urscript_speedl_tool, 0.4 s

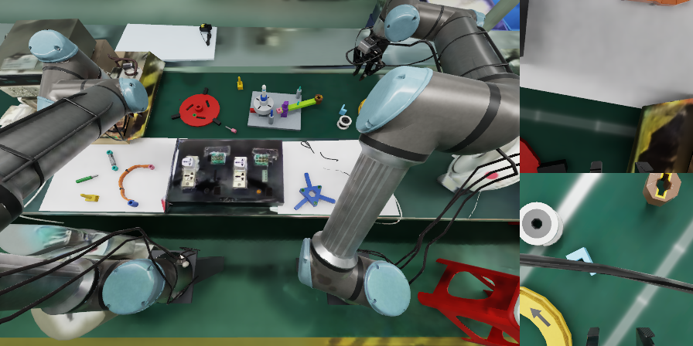R 417 600 689, 0 100 0, -58 0 82, 30. L -467 593 486, -3 98 21, -99 1 -17, 27. Camera 753, 0 93 38, 100 0 0

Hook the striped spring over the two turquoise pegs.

speedl(in_tool([0.000, 0.000, 0.000, 0.00, 0.00, 0.00]), a=5) # right
rq_move(169) # right
speedl(in_tool([0.110, 0.226, 0.090, -0.10, 0.01, -0.44]), a=5) # left
rq_move(174) # left
